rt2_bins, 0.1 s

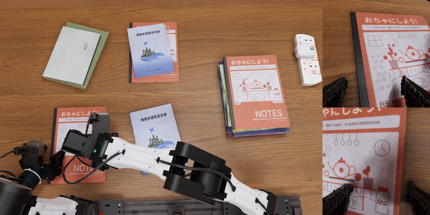R 218 236 23, 35 26 -90, 8 -97 -25, 63. L 193 380 20, 78 -29 -56, -21 -96 21, 63. Camera 32 35 897, 32 -1 -95, -3 -100 0

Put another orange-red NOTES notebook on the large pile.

0 128 128 128 128 128 128 73 128 128 128 128 127 128 74
